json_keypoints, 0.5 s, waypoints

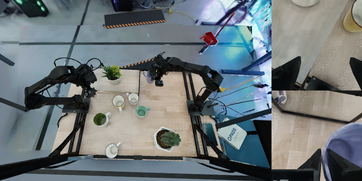R 202 -106 143, -3 45 -89, 99 13 4, 7. L 81 312 234, 18 -30 -94, -90 -43 -3, 66. Camera -253 20 932, 41 0 -91, 2 -100 0
{"right": {"points": [205.2, -160.2, 250.4, 188.8, -107.7, 142.9, 215.4, -104.1, 144.0]}, "left": {"points": [60.2, 348.6, 346.8, 43.0, 293.8, 233.1, 120.0, 330.9, 235.6]}}

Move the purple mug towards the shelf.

{"right": {"points": [249.3, -139.4, 222.4, 239.7, -85.7, 115.1, 259.7, -84.3, 115.9]}, "left": {"points": [59.5, 349.0, 345.9, 42.4, 293.9, 232.2, 120.0, 330.8, 235.2]}}
